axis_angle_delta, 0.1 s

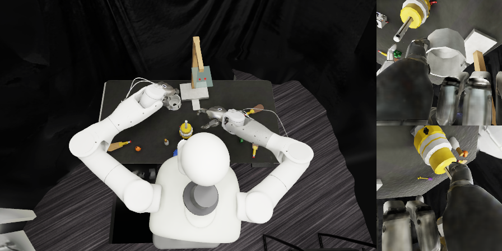R 443 -6 173, -17 53 -83, -94 -34 -3, 74, tips -52 -59 203, -48 -144 202, -17 -80 100, 3 -81 93, 21 -87 83. L 496 168 292, 0 -6 -100, 97 -23 2, 69, tips -44 65 201, -45 149 201, -13 80 100, 8 81 93, 26 87 83. Camera 1 43 1275, 35 2 -94, 9 -100 1

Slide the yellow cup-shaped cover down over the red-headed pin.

right position: 0.0 0.0 0.0; gripper: 7.7; thumb: 0.0 0.0 0.0; index: 0.0 0.1 0.0
left position: -2.4 -3.7 2.3; rotation: -0.50 0.04 -0.86 10.9; gripper: 2.5; thumb: 0.0 0.0 0.0; index: 0.0 0.0 0.0
